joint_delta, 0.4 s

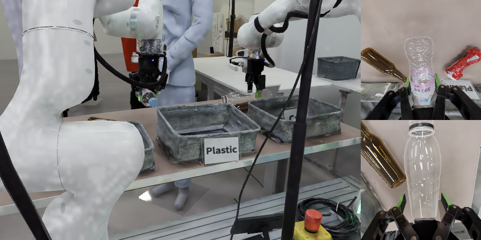R joints 20 24 -23 -101 10 123 -84, 651 -400 54, 0 -1 -100, 99 -15 0, 84. L joints -13 23 -19 -93 12 112 -35, 581 106 111, -1 7 -100, 3 -100 -7, 55. Camera -504 401 438, 88 -34 -34, -36 -93 0

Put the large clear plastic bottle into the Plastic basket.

R493517508492511525494497 L455422452457565457671470
